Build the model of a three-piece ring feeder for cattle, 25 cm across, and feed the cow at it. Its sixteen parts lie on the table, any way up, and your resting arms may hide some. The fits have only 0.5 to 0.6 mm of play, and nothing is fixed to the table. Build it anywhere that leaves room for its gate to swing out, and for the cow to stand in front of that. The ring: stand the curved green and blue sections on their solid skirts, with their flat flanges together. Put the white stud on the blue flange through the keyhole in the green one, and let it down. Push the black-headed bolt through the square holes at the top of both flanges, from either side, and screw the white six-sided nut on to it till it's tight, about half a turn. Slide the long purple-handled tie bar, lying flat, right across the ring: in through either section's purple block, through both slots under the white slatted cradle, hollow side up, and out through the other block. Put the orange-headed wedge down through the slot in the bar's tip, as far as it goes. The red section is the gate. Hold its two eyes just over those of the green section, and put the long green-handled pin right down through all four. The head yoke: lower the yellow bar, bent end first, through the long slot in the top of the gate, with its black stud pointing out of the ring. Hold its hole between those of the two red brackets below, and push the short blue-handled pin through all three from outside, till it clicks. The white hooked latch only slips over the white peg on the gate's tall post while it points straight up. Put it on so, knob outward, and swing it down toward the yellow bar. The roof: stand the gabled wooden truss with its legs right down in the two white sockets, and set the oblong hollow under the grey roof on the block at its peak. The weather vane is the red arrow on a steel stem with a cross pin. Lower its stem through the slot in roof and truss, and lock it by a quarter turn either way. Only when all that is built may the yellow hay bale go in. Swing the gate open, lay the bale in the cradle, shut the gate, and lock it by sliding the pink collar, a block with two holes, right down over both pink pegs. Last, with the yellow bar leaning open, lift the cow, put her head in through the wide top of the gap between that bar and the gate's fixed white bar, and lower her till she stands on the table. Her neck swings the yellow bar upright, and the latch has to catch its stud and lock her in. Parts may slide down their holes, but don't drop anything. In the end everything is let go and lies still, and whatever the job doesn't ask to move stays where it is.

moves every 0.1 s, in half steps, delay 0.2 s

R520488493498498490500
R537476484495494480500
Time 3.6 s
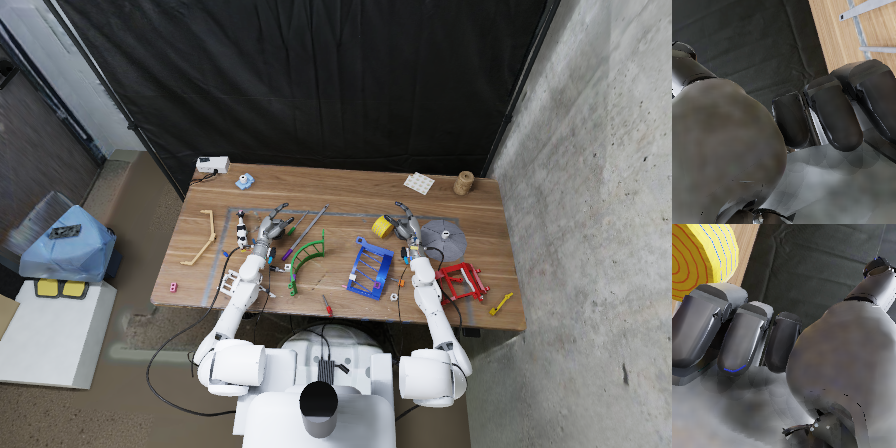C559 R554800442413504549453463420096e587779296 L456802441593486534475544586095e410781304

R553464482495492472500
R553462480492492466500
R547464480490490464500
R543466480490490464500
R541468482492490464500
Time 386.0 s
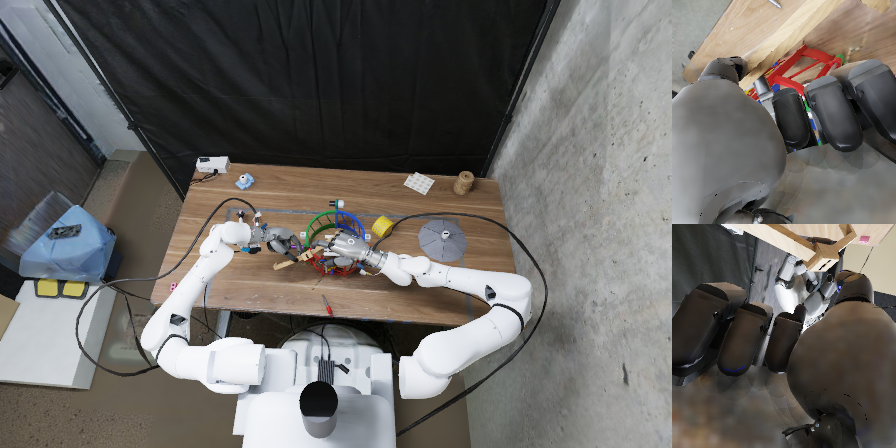C559 R485774385435571527546565439043e612721328 L467789387547564440523557579009e383753310

R472530505
R480522505498502498500
R484516507
R486514507
R488514505
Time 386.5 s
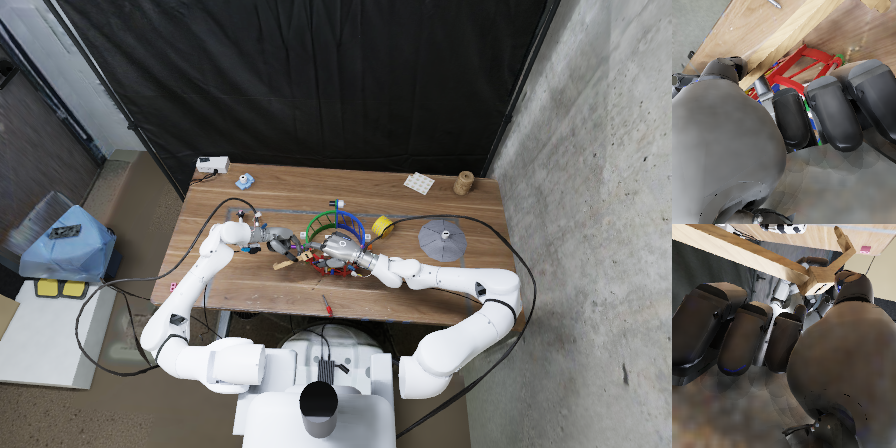C559 R479781387437573527546562436043e608724332 L467789387547564440523557579009e383753310

R490512506
R494506504
R494504504
R492506506
R490510506
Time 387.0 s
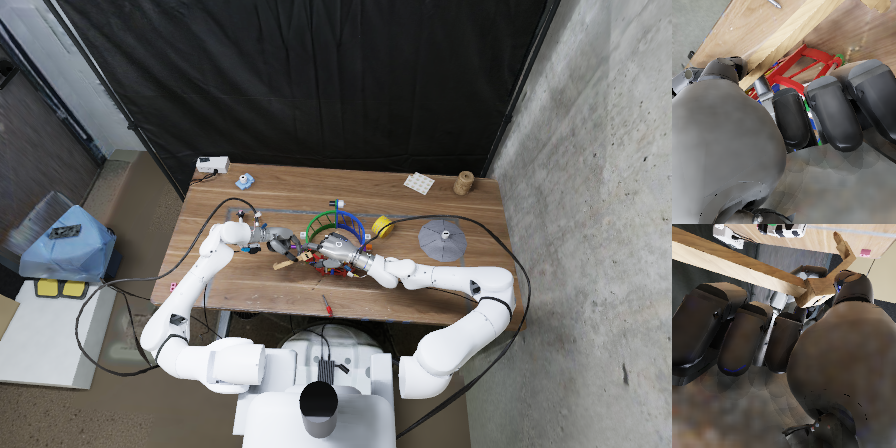C559 R477783388437573526546562436043e605726334 L467789387547564440523557579009e383753310

R494506504502502500460
R498502502502502500460
R500498498500500500481
R500500498500500500481
R500500498500500500481
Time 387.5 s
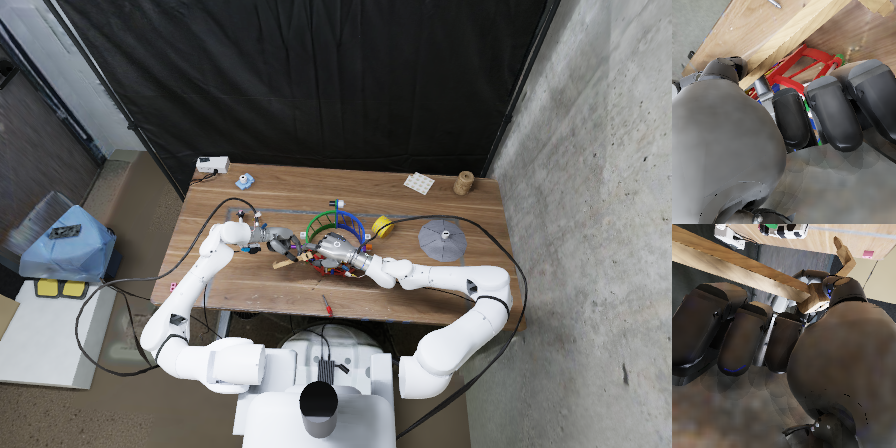C559 R475785388438573527545562436022e604727335 L467789387547564440523557579009e383753310

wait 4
L500500502500500500527
L500500502500500500527
L500500502500500500519
hold
hold
hold
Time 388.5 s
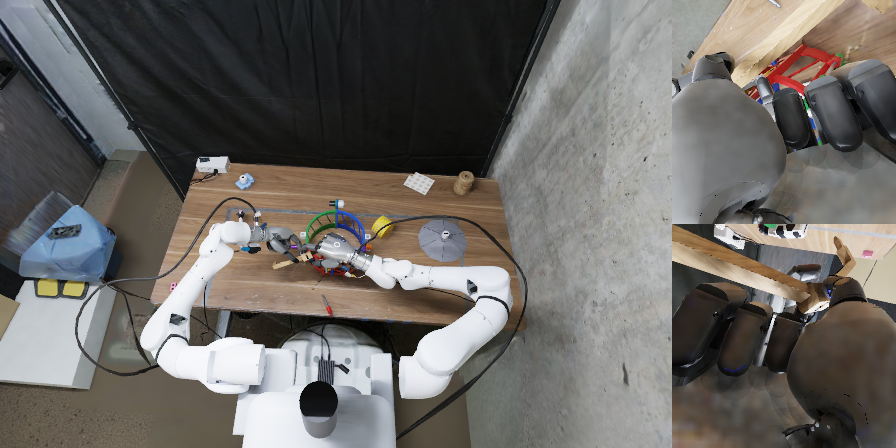C559 R475785388438573527545562436022e604727335 L467789387547565440523557579030e383753311

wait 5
L487482517
L474462535
L469456557508488502500
L471460567512478505500
L480478543508484504500e490478502
R515494521490506502490 L486484537510480506500e488482493
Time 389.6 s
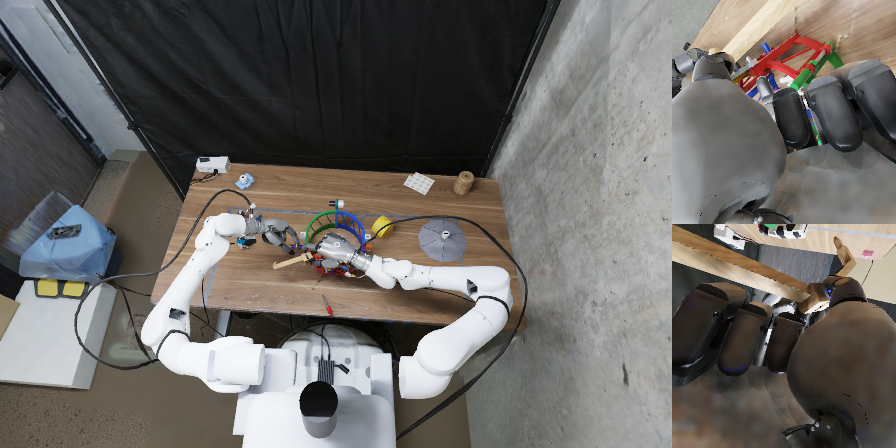C559 R475785388438573527545562436022e605726335 L462783396550567445517555582030e383751313

R530488541482510503490 L484492541512470509500
R538482554478516503490 L486490539514468509500
R539478556474520503490 L488494535514468509500
R534480549470520503490 L490496537514468509500
R530478543470520505490 L492496536514468509500
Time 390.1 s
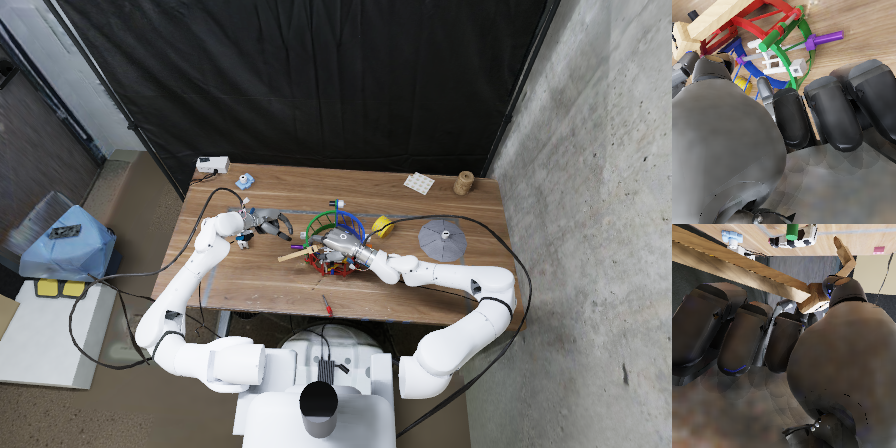C559 R482783397439576521536550421022e607724333 L458780407557575466493546589030e382749312

R528478541470520505490 L496494538516468507500
R528480543470520503490 L498496536514470507500
R528478543470520503490 L498494540512472505500
R528476543472520505490 L496492546512474505500
R530478545472520505490 L501492530508486504500
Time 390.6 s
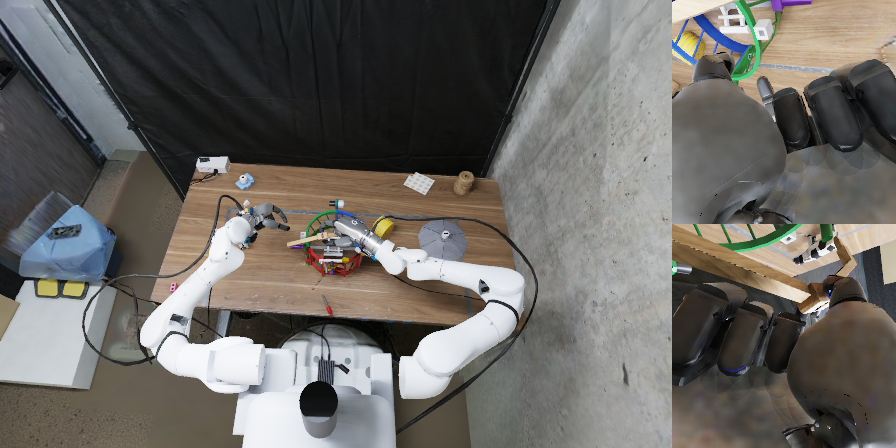C559 R490781408439578509518525405022e610721331 L455779418556582493464533587030e383752313

R530480545474518503490 L506496508
R519484529486510501490
R517486527492508500490
R519494529488508503490
R521494531490508500490
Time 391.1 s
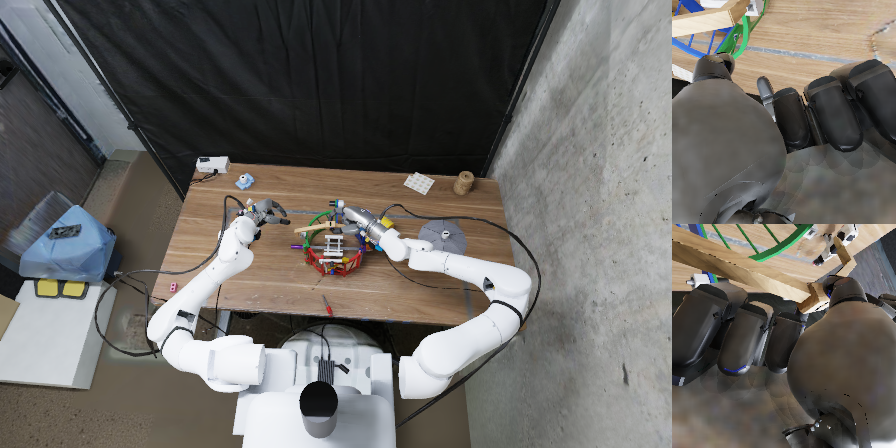C559 R496778416437578502505506400022e611717330 L455778422555583499458529586030e386753316

R515492525494506500490
R507498516
R504506510
R502512506
R502516504
